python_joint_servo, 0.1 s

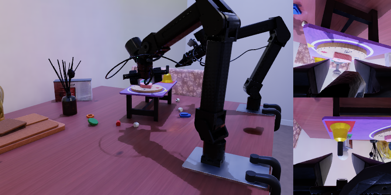R joints 25 68 52 -18 7 5, 343 -165 207, 80 24 -55, -29 96 0, 41. L joints -16 88 59 -19 34 23, 353 110 161, 40 -68 -62, 81 57 -11, 49. Camera -182 944 362, 52 -81 -25, -84 -54 0
right.servo_j([0.442, 1.187, 0.915, -0.317, 0.129, 0.088])
right.gripper.move(0.041)
left.servo_j([-0.281, 1.530, 1.025, -0.330, 0.600, 0.399])
left.gripper.move(0.049)

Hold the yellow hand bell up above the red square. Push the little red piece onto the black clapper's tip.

right.servo_j([0.437, 1.222, 0.917, -0.260, 0.137, 0.088])
right.gripper.move(0.040)
left.servo_j([-0.054, 1.560, 0.915, -0.206, 0.798, 0.594])
left.gripper.move(0.036)
